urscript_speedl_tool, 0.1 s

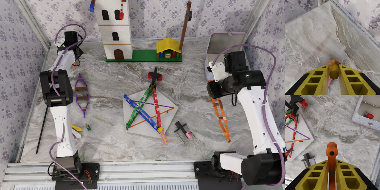R 274 737 431, -12 91 40, 95 0 30, 10. L -414 907 759, -38 76 53, 67 -18 72, 14. Camera 953, -2 87 49, 100 2 0

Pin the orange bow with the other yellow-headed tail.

speedl(in_tool([0.000, 0.000, 0.000, 0.00, 0.00, 0.00]), a=5) # right
rq_move(255) # right
speedl(in_tool([0.006, 0.004, -0.001, 0.01, 0.00, 0.03]), a=5) # left
rq_move(255) # left
